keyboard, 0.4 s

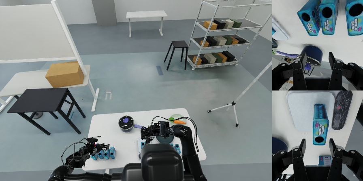R 48 1136 410, -28 96 -1, 3 0 -100, 54. L -308 1120 383, 37 79 49, -93 27 26, 55. Camera 1296, -2 73 69, 100 3 0

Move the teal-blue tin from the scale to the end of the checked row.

R> d2 f9 s2 e1 L> d4 f4 s6 k1 q1 j2 x15
